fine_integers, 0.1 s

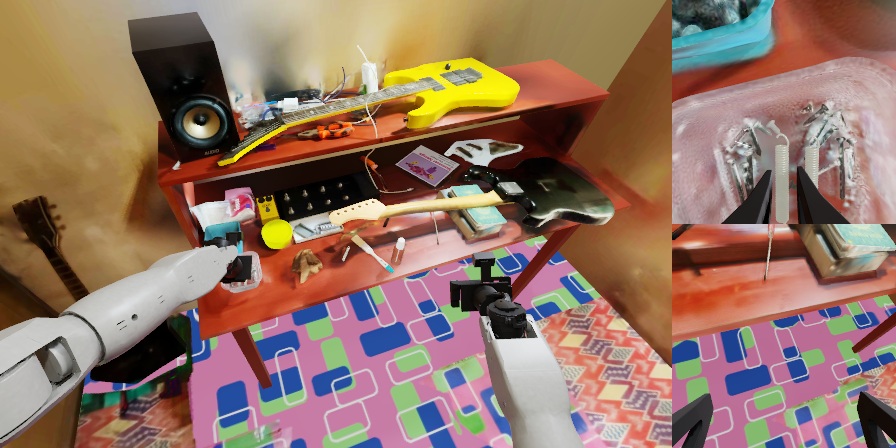R 592 -296 127, 78 -10 -61, 0 -99 15, 89. L 670 326 24, 32 2 -95, 5 -100 0, 15. Base. Camera 158 57 855, 65 -1 -76, 0 -100 1
59191,-29584,12720,27030,922,13091,8919,67002,32607,2352,-30885,-788,-5156,1530,0,0,0

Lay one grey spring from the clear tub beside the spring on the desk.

59204,-29590,12736,27017,919,13115,8907,66978,32602,2328,-30883,-788,-5161,0,-8,9,-1
